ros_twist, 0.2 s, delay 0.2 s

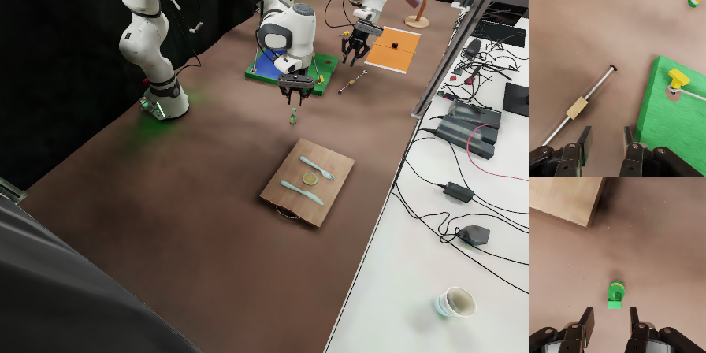R 520 -324 118, 0 0 -100, -94 -34 0, 40. L 598 78 94, -6 -48 -88, -86 -41 29, 37. Camera 880 -1118 845, -31 47 -83, 85 52 -2

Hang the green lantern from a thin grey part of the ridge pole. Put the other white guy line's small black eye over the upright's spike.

right_twist: {linear: {x: 0.000, y: 0.000, z: 0.000}, angular: {x: 0.00, y: 0.00, z: 0.00}}
right_gripper: {position: 0.041}
left_twist: {linear: {x: 0.074, y: -0.024, z: -0.085}, angular: {x: 0.20, y: -0.50, z: -1.32}}
left_gripper: {position: 0.036}
